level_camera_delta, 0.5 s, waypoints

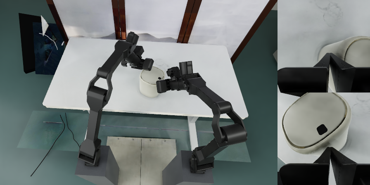R 152 747 537, -48 72 50, 86 29 41, 0. L 37 740 646, 48 85 23, 82 -33 -46, 1. Camera 864, 2 84 54, 100 -2 0

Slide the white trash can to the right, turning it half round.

R524498514501507500499 L513501487506504497499
